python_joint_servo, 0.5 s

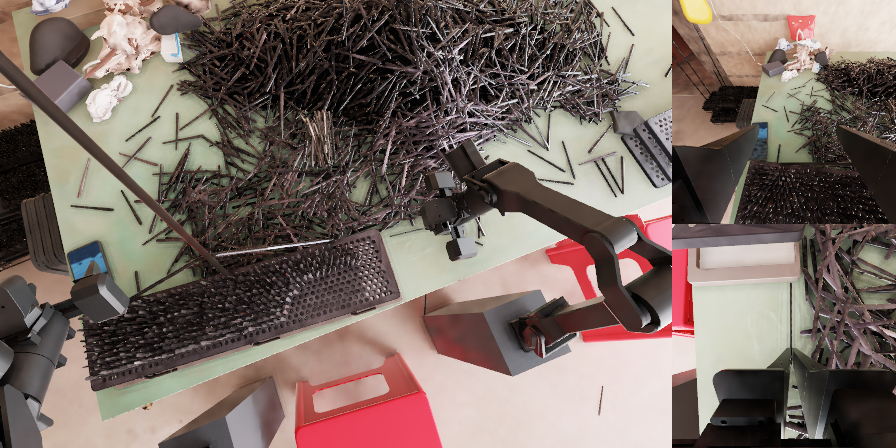R joints 8 97 53 -40 -23 -74, 282 -252 26, 3 40 -91, 99 -12 -2, 1. L joints 0 69 75 -43 1 -1, 355 356 303, 80 -2 -61, -1 -100 2, 86. Camera 165 17 844, 23 -9 -97, -35 -94 0
right.servo_j([0.139, 1.701, 0.933, -0.703, -0.409, -1.284])
right.gripper.move(0.001)
left.servo_j([-0.008, 1.204, 1.308, -0.752, 0.013, -0.013])
left.gripper.move(0.086)

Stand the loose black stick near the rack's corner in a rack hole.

right.servo_j([0.122, 1.612, 0.971, -0.796, -0.409, -1.217])
right.gripper.move(0.000)
